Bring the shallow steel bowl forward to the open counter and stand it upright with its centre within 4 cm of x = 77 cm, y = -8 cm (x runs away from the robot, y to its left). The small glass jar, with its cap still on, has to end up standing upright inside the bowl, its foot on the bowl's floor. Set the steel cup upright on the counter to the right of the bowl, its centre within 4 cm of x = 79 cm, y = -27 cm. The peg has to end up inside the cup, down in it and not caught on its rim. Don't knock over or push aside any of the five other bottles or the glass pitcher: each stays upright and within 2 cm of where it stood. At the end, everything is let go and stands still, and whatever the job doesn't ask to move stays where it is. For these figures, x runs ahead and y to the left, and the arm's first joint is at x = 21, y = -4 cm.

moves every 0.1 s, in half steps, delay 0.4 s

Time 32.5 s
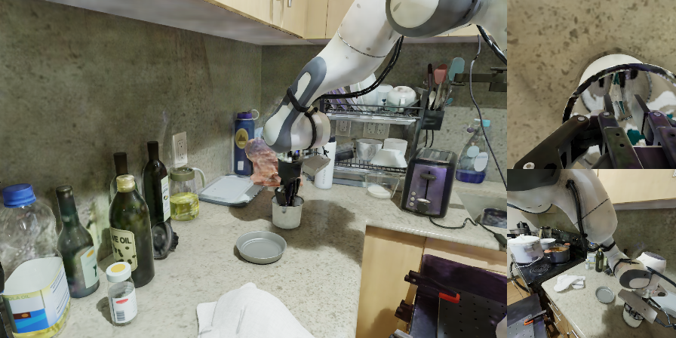C518 R525610469499600501448500415025e573474386

R485434423501502498504
R480464406502502501500
R481486398504502501506
R480492400506504502500
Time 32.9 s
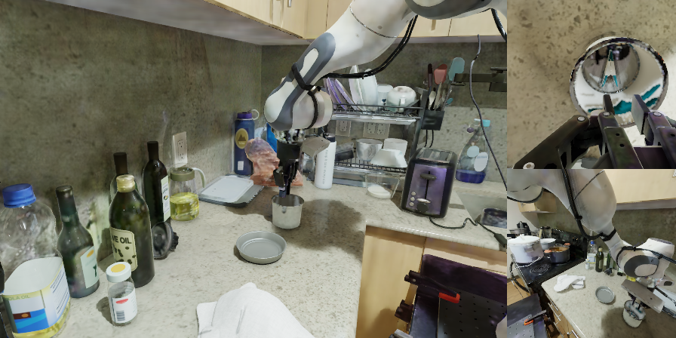C518 R522595470496600501449499414025e577468382

R480494400506504502505
R477492401507504505500
R475488402506504506506
R475488402506502506500
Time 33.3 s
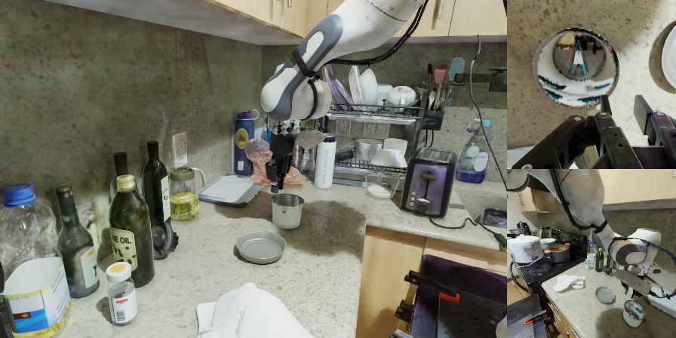C518 R515589459494600502449499414031e579463376

R477488403506502506506
R476488405506502506500
R476490405506504506500
R476490405506504506500
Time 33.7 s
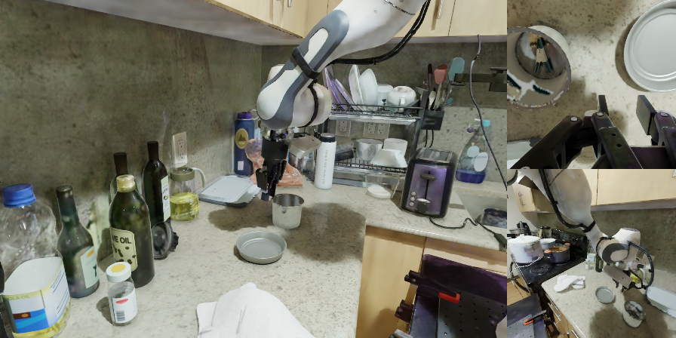C518 R508589447490599505449499414037e580460370

R475490407506504506506
R475490407504502506506
R475490407504502506507
R475490409506502506500
